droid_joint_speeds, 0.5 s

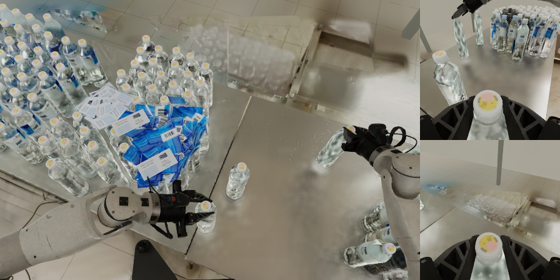R joints -133 -5 141 -93 79 36 14, 520 -474 246, 85 15 -51, 17 -98 -1, 28. L joints 144 19 -147 -137 -87 21 -21, 280 -17 247, 10 -86 -50, -99 -12 0, 29. Camera 70 -3 1061, 46 -3 -89, -2 -100 2

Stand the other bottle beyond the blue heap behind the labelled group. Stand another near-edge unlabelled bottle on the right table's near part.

[0.01, -0.18, 0.15, 0.21, -0.10, 0.13, -0.15, 1.00, 0.22, 0.84, -0.25, 0.20, -0.55, -0.21, 0.83, 1.00]
